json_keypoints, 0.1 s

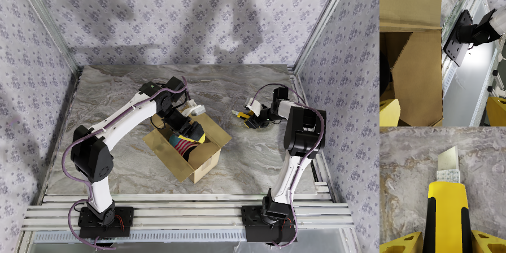R 428 -282 18, 34 54 -77, 87 -49 4, 35. L 216 -32 220, -39 -68 -62, -47 -43 77, 65. Camera -160 -5 957, 50 0 -86, -1 -100 0
{"right": {"points": [386.8, -346.6, 109.8, 403.6, -268.2, 16.4, 451.6, -295.1, 18.7]}, "left": {"points": [262.8, 49.6, 294.8, 196.2, -50.4, 252.9, 235.9, -13.8, 187.8]}}

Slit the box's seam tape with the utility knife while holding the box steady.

{"right": {"points": [378.5, -343.1, 95.5, 406.2, -267.8, 5.8, 423.8, -277.2, 5.5]}, "left": {"points": [262.7, 49.7, 294.8, 195.9, -50.5, 253.3, 236.1, -13.7, 187.5]}}
